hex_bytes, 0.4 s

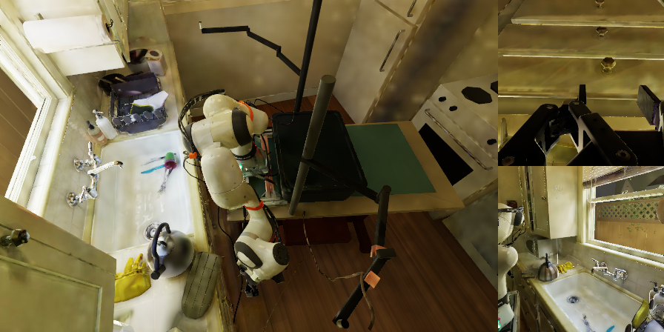R -27 1081 170, -38 92 -10, 28 1 -96, 55. Camera 1273, 0 81 58, 100 0 0

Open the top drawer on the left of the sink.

81A86D99D8087F380B602
